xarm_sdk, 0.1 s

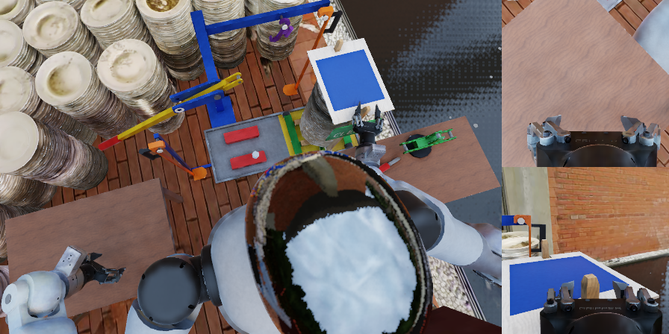R 358 -467 567, 88 -45 -17, -45 -89 0, 58. L 86 500 556, 10 -10 -99, -69 -73 0, 89. Camera 50 58 1474, 22 -6 -97, -28 -96 0
right.set_servo_cartesian([358.5, -467.1, 566.6, 179.3, -80.1, -26.2])
right.set_gripper_position(474)
left.set_servo_cartesian([86.4, 500.0, 555.6, -179.9, -8.1, -43.4])
left.set_gripper_position(728)

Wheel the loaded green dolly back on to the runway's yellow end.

right.set_servo_cartesian([336.9, -455.9, 575.5, 179.5, -80.1, -26.5])
left.set_servo_cartesian([86.4, 499.8, 555.6, -179.9, -8.1, -43.4])
left.set_gripper_position(722)
